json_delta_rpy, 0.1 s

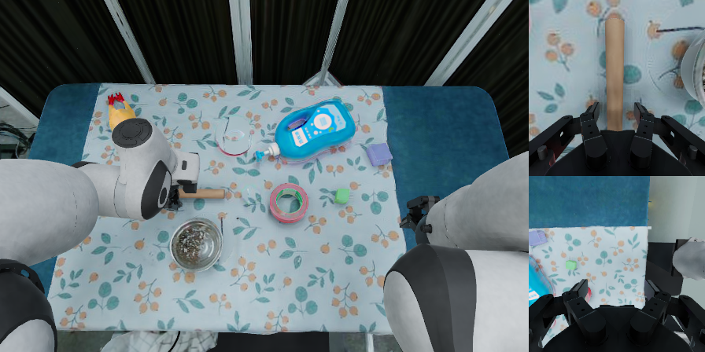R 329 -256 304, -1 -2 -100, -100 1 1, 85. L 512 223 29, 0 0 -100, -100 -2 0, 54. Camera 241 -16 844, 37 1 -93, 4 -100 0

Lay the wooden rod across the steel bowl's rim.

{"left": {"position": {"x": 0.4, "y": 0.1, "z": 0.0}, "grip": 0.64}}
